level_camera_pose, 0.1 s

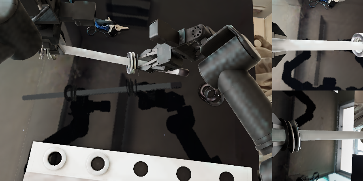R 51 748 361, -70 71 2, 3 0 100, 22. L -179 668 367, 9 100 0, -2 0 -100, 21. Camera 857, 4 94 35, 100 -4 0
R513687340430571502503500600022 L455667342509600500498500400021

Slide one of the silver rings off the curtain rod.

R513687341430571503503499600000 L455667342509600500497500400000
